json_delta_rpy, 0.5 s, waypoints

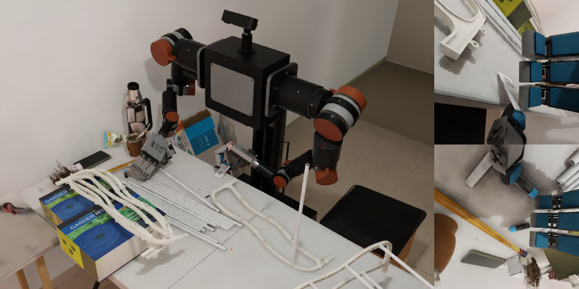R 320 -324 21, 16 -59 -79, -98 1 -20, 37, tips -99 -61 139, -105 -121 140, -71 -124 130, -45 -140 126. L 67 -63 31, 55 -31 -77, 55 -56 62, 0, tips -100 77 128, -79 82 108, -52 95 102, -27 108 92. Camera 1417 1106 1380, -62 -55 -56, -67 75 0

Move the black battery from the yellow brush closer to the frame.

{"right": {"position": {"x": 0.4, "y": -0.4, "z": 16.5}, "grip": 0.25, "thumb": {"thumb_x": 0.0, "thumb_y": -0.2, "thumb_z": -0.1}, "index": {"index_x": 0.1, "index_y": 0.2, "index_z": -0.1}}, "left": {"position": {"x": 11.3, "y": -0.1, "z": 15.0}, "middle": {"middle_x": -0.1, "middle_y": 0.1, "middle_z": 0.2}, "ring": {"ring_x": -0.1, "ring_y": 0.1, "ring_z": 0.2}}}
